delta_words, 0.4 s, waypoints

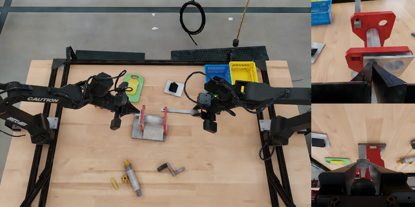R 146 892 364, -61 79 6, -10 0 -99, 24. L -78 899 369, 84 53 -10, -12 1 -99, 0. Camera 1028, -1 91 41, 100 1 0

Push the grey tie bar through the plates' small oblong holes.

R left 6 up 1 away 1 tipaway 0 close 24 L right 0 tipaway 0
